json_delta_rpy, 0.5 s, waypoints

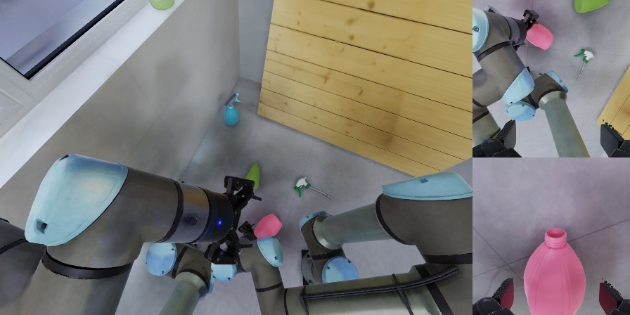R 112 -46 87, 36 -37 -86, 72 69 1, 87. L 109 2 549, 9 -55 -83, 96 -17 22, 87. Camera 59 15 965, 41 7 -91, 9 -99 -4

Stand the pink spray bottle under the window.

{"right": {"position": {"x": 11.4, "y": -12.5, "z": -27.7}, "rotation": {"roll": -0.1, "pitch": -0.1, "yaw": 0.2}, "grip": 1.00}, "left": {"position": {"x": -0.1, "y": -0.1, "z": 0.2}, "grip": 1.00}}
